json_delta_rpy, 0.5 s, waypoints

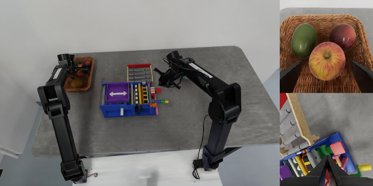R 412 -123 140, 27 41 -87, -45 -75 -49, 0. L 638 381 70, 69 -3 -72, -4 -100 1, 86. Camera -134 23 865, 57 -4 -82, -8 -100 -1

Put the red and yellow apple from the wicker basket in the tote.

{"right": {"position": {"x": -0.2, "y": 0.3, "z": 0.0}}, "left": {"position": {"x": 12.3, "y": -2.5, "z": -15.2}, "rotation": {"roll": 0.3, "pitch": 0.4, "yaw": 0.1}, "grip": 0.99}}
